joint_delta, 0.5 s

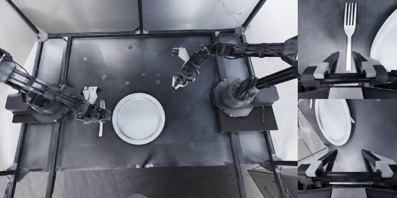R joints -29 -15 49 50 50 -9, 25 -160 128, -41 49 -77, 49 -59 -63, 59. L joints -22 -2 48 0 45 -110, -91 223 33, -1 0 -100, -1 -100 0, 31. Camera -272 -24 870, 31 -1 -95, -3 -100 0

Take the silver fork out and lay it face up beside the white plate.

R500500500500500500499 L476337460500690469527
